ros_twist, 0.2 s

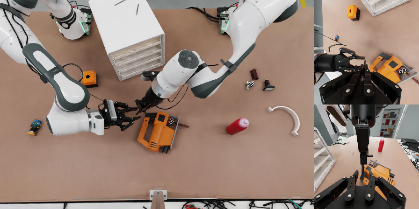R 615 -86 182, -28 82 -50, 94 33 1, 40. L 606 -55 218, 16 -47 -87, -29 82 -50, 10. Camera 868 15 1010, -34 -1 -94, 1 100 -1

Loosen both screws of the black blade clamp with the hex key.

right_twist: {linear: {x: 0.029, y: -0.070, z: 0.047}, angular: {x: -0.03, y: 0.01, z: -0.02}}
right_gripper: {position: 0.040}
left_twist: {linear: {x: 0.000, y: 0.000, z: 0.000}, angular: {x: 0.01, y: 0.01, z: 0.00}}
left_gripper: {position: 0.000}
